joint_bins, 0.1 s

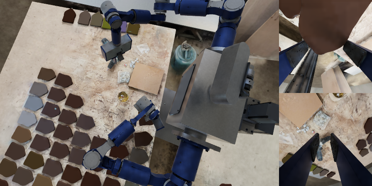R joints -22 88 46 -72 49 112 -96, 467 -105 211, 10 11 -99, 57 81 14, 24. L joints -6 88 11 -118 87 -72 17, 140 116 111, -8 -6 -100, 73 -68 -1, 84. Camera 210 184 1001, 7 -19 -98, -93 -37 0

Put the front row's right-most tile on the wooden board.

128 128 128 128 128 128 128 72 130 135 130 143 126 128 139 127
